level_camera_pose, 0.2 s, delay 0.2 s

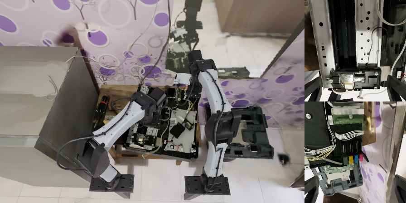R 211 765 574, 10 94 31, 17 -33 93, 97. L -33 794 381, -3 99 16, 98 6 -20, 87. Camera 965, -1 84 53, 100 1 0
R553691393510594531517467593097 L492698345497599516598506480087

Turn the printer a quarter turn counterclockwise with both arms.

R551688387508593536517463591098 L493691345498597525598507484098
